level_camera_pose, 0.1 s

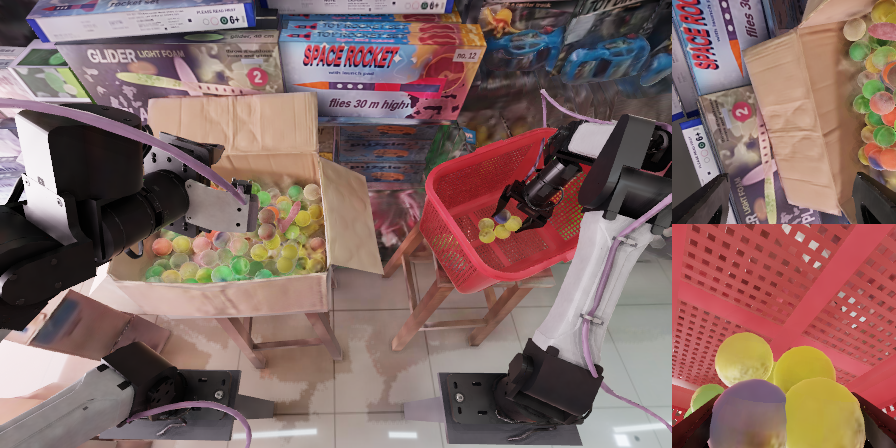R 424 668 414, -26 96 -14, 77 12 -62, 59. L -170 332 287, 24 53 81, -22 84 -49, 62. Camera 1421, -1 85 52, 100 1 0
R606667353474596486577512438059 L457583322524553581478584451062

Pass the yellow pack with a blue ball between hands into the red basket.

R606670352474595483578510438019
